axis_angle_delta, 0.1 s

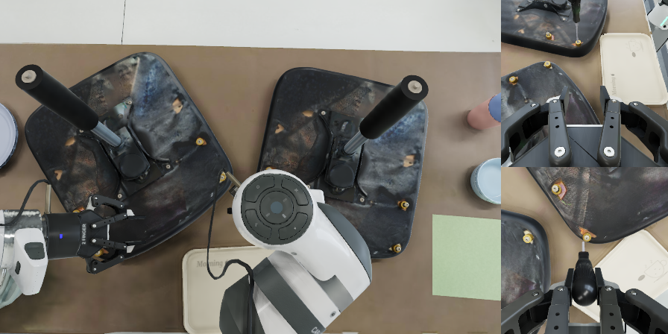R 456 -9 225, -1 2 -100, -71 -71 -1, 26. L 422 224 231, 5 -73 -68, -100 -7 0, 45. Camera 450 15 874, 15 -1 -99, 1 -100 1

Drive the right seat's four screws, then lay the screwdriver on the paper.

right position: 0.1 -0.9 0.0; rotation: -0.93 -0.12 0.34 1.0; gripper: 0.0
left gripper: 4.5
